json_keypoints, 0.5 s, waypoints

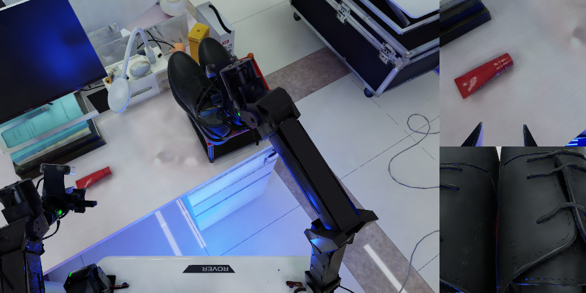R 420 -42 316, 63 30 -71, 42 -91 -2, 14. L 228 345 176, 66 -5 -75, -6 -100 1, 29. Camera -13 -40 908, 46 1 -89, 0 -100 -1
{"right": {"points": [344.7, -78.8, 401.7, 413.1, -26.8, 316.2, 427.4, -58.0, 315.6]}, "left": {"points": [148.8, 350.6, 266.7, 226.0, 320.2, 176.6, 229.2, 369.3, 176.2]}}

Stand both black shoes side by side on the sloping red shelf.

{"right": {"points": [399.5, -111.6, 373.9, 475.1, -61.3, 294.8, 483.0, -79.5, 293.3]}, "left": {"points": [148.6, 350.7, 266.5, 225.8, 319.7, 176.5, 229.1, 369.9, 176.1]}}
